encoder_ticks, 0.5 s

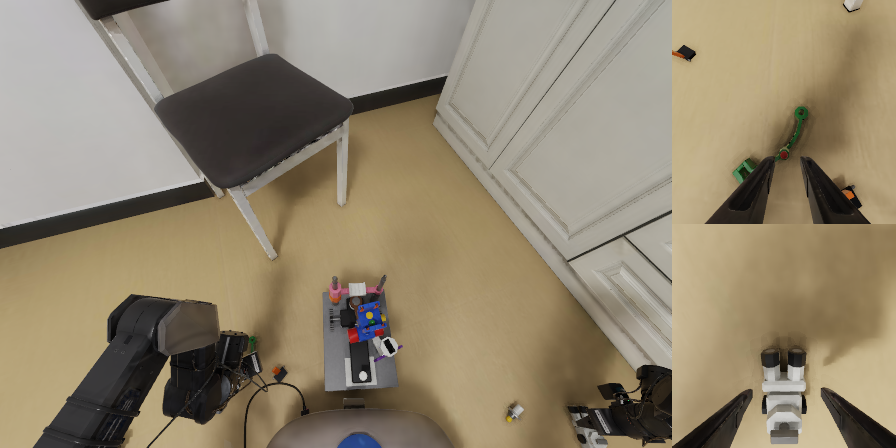R joints -41 170 -76 -19 13 -39, 117 -587 46, -17 0 -98, -3 -100 0, 65. L joints -10 164 -49 -67 12 -30, 254 285 65, 25 8 -97, 37 -93 1, 25. Camera 230 40 823, 51 0 -86, -1 -100 0
1576,3986,1181,1831,2193,1608,65,1929,3908,1489,1288,2181,1712,25

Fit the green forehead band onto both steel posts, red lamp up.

1589,4046,1111,1845,2191,1618,64,1944,3963,1389,1336,2172,1725,26
